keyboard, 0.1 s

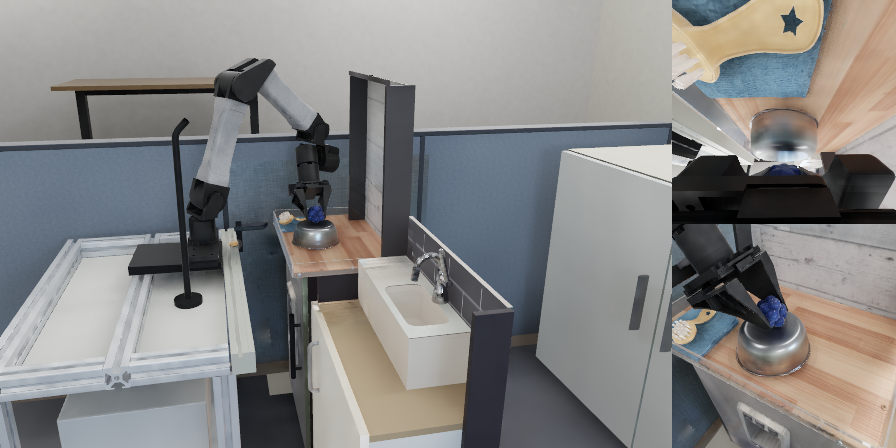R -51 413 1314, 11 84 -53, 98 0 20, 39. Camera 486, 0 32 95, 100 0 0

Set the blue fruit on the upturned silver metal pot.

> x7
